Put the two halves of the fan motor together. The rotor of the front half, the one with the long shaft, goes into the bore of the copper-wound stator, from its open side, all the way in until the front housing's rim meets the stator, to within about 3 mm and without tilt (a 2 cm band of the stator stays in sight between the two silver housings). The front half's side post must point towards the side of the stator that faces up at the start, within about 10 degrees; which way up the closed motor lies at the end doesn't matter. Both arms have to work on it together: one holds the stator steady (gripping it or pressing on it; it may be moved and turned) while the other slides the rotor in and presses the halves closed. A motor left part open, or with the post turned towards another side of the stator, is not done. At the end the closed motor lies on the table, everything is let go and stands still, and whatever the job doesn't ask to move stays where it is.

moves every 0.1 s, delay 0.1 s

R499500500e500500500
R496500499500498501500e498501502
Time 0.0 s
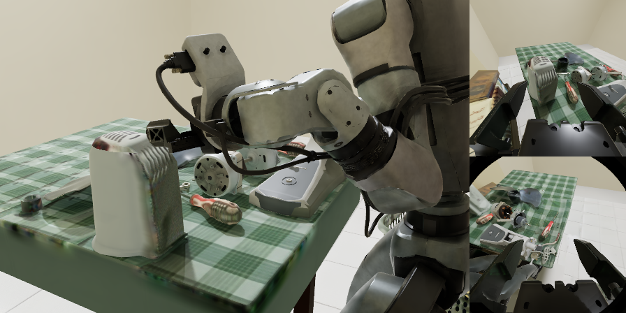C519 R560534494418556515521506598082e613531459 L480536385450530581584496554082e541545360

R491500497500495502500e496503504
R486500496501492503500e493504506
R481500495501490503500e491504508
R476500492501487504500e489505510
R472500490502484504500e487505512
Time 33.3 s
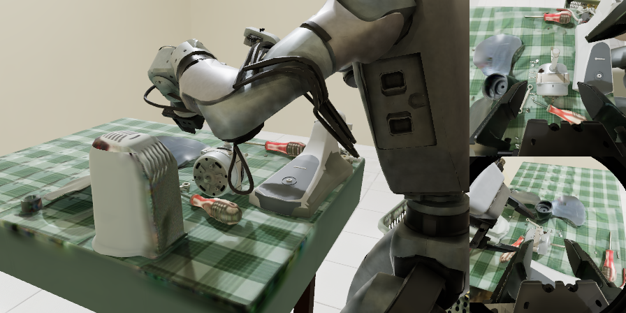C519 R500544454426565518529506596049e560530477 L490557444535574557585500447082e494527376

Re501492507
Re501492507
Re501492507
Re501492507
Re501492507
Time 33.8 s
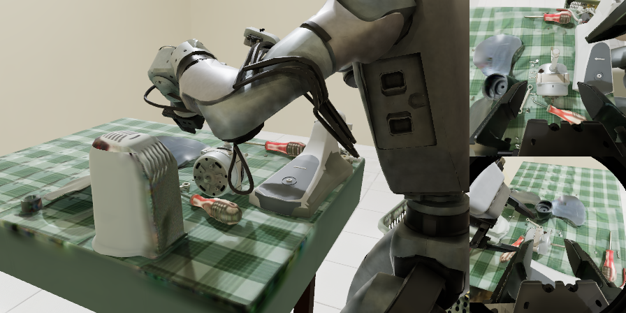C519 R500544454426565518529506596049e560530477 L490557444535574557585500447082e494527376

done
